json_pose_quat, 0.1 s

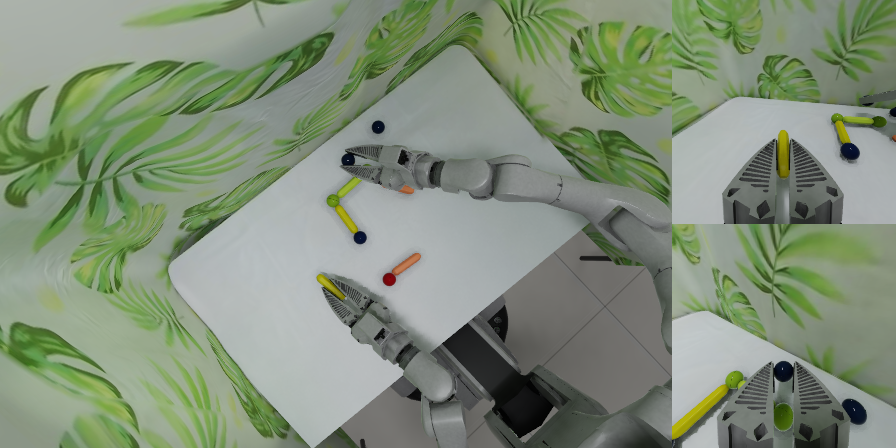R 675 -88 72, 70 40 -59, 50 -87 0, 34. L 473 158 62, 88 11 -47, 13 -99 0, 21. Camera 520 95 1160, 5 -5 -100, -68 -74 0
{"right": {"position": [0.675, -0.088, 0.072], "rotation": [0.115, -0.861, -0.229, -0.439], "gripper": 0.034}, "left": {"position": [0.473, 0.158, 0.062], "rotation": [0.034, -0.855, -0.055, -0.515], "gripper": 0.021}}

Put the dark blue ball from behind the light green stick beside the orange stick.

{"right": {"position": [0.675, -0.090, 0.073], "gripper": 0.026}, "left": {"rotation": [0.035, -0.854, -0.055, -0.516], "gripper": 0.012}}
